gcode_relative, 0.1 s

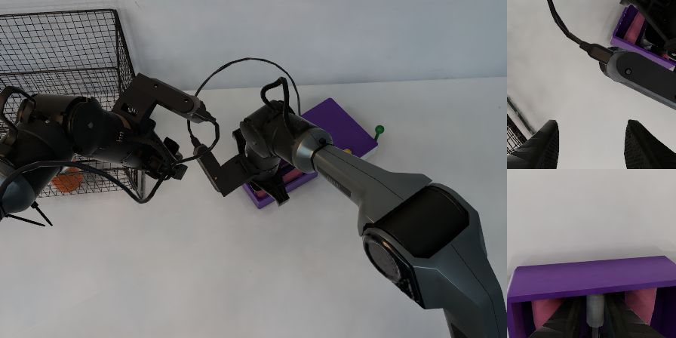R 416 -34 28, 17 7 -98, 86 48 18, 15. L 379 103 191, 35 -29 -89, -60 -80 2, 36. Camera 10 -6 783, 49 -3 -87, -6 -100 0

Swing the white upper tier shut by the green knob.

T1 G91 G1 X0.0 Y-1.7 Z10.4 A0.2 B0.0 C-0.5 S13.5
T2 G91 G1 X0.0 Y0.0 Z0.0 A0.0 B0.0 C0.0 S34.9
